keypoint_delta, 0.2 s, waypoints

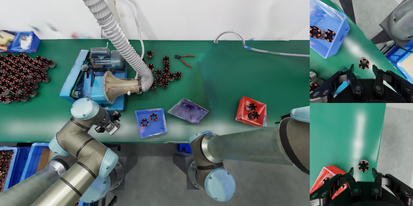R 715 706 84, 0 100 0, 10 0 -99, 66. L -236 704 114, 0 100 0, -70 0 -72, 65. Camera 788, 0 95 32, 100 0 0

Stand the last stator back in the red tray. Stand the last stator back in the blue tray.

R502512498497500495503500505 L496512498497500497503500503
